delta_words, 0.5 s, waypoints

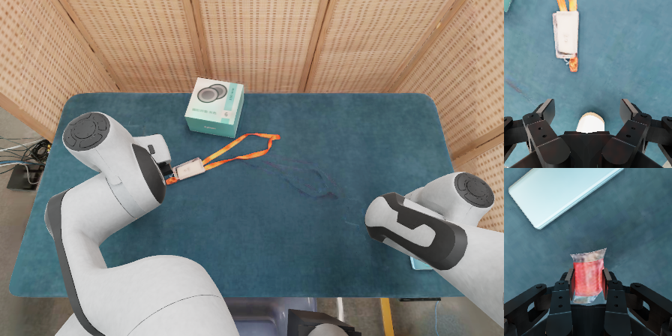R 391 779 145, 0 100 1, -54 0 -84, 31. L -266 681 235, -7 99 10, 40 12 -91, 77. Camera 859, 1 93 37, 100 -1 0

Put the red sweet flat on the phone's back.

R right 117 down 14 near 38 tipnear 1 ccw 1 close 15 L right 76 down 83 away 105 tipnear 9 cw 1 tipleft 6 open 1
